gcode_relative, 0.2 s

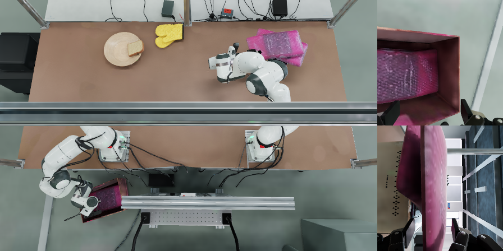R 552 -491 972, 22 -98 0, 0 0 100, 58. L -464 794 402, -13 41 -90, -29 85 43, 88. Camera -307 -9 2358, 25 0 -97, 0 -100 0

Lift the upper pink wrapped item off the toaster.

T1 G91 G1 X0.0 Y0.0 Z0.0 A0.0 B0.0 C0.0 S57.7
T2 G91 G1 X0.4 Y0.0 Z-0.3
